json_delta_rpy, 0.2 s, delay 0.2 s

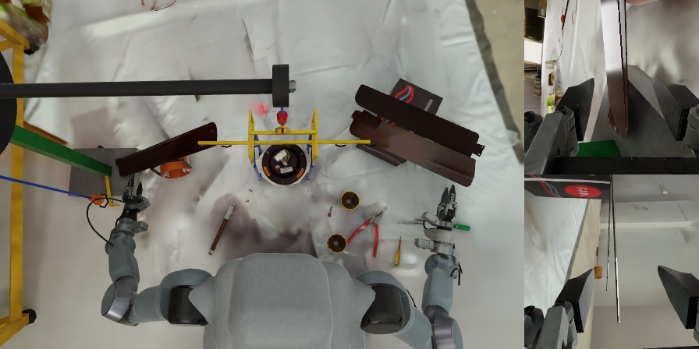R 333 -620 222, 98 -21 0, 1 3 100, 56. L 383 627 120, 93 3 -37, -35 -28 -90, 49. Camera 127 -7 1591, 19 7 -98, 1 -100 -6

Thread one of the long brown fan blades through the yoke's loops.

{"right": {"position": {"x": 27.1, "y": -6.7, "z": -3.5}, "rotation": {"roll": 0.1, "pitch": 0.1, "yaw": 0.1}}, "left": {"grip": 0.49}}
